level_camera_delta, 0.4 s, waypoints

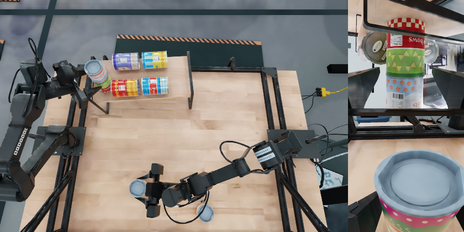R -126 838 -8, -93 37 6, 7 0 100, 63. L -292 678 376, 78 39 49, -54 2 84, 79. Camera 899, 1 95 33, 100 -1 0

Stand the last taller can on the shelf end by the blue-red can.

R500465500500500498477 L482472487501501500501
